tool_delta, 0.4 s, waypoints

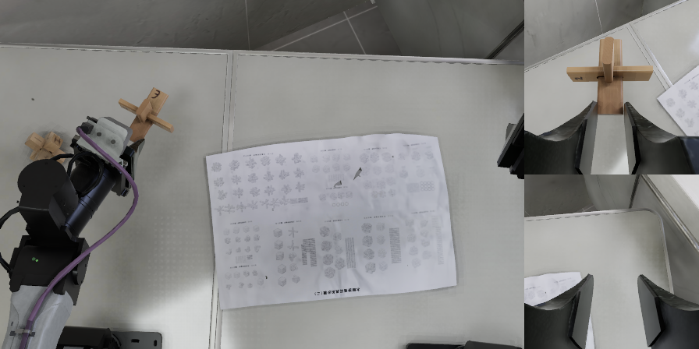R 393 818 203, 14 50 85, 99 -3 -14, 47. L -202 856 201, 41 37 83, 88 7 -47, 27. Camera 1028, 0 99 17, 100 0 0

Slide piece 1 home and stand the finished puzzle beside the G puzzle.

R466492509505488500501 L469469480513482541473
